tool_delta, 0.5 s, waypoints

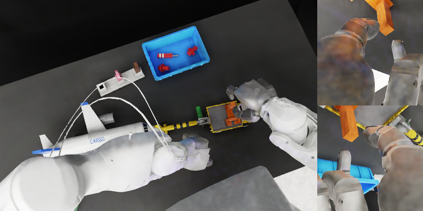R 229 892 191, -12 99 1, 20 3 -98, 28, tips -43 -80 196, -38 -114 195, -19 -80 96, 0 -82 92, 20 -87 81. L 107 927 29, 3 99 11, 98 -5 18, 25, tips -43 83 195, -40 115 196, -17 78 100, 1 80 93, 21 83 84. Camera 998, 0 98 20, 100 0 0

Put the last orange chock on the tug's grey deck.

R500500500500500500502i500500500l500500500 L493439465481482444503t500501500i500500500m500500500
